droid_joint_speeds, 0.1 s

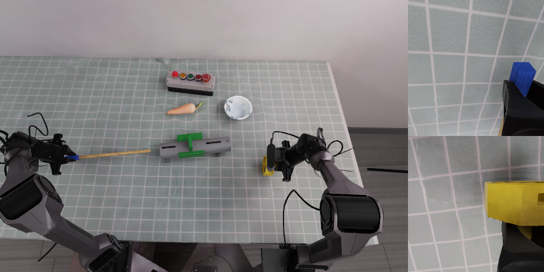R joints -1 97 -54 17 49 -97, 297 -261 48, 4 16 -99, 100 -9 3, 18. L joints 40 109 -76 -18 59 -45, 316 496 53, 19 -19 -96, 98 12 17, 15. Camera 7 4 917, 42 0 -91, 2 -100 0

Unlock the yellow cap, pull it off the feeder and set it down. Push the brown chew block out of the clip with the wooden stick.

[0.00, -0.02, 0.01, -0.01, 0.00, -0.02, 1.00, 0.00, 0.00, 0.00, 0.00, 0.00, 0.00, 1.00]
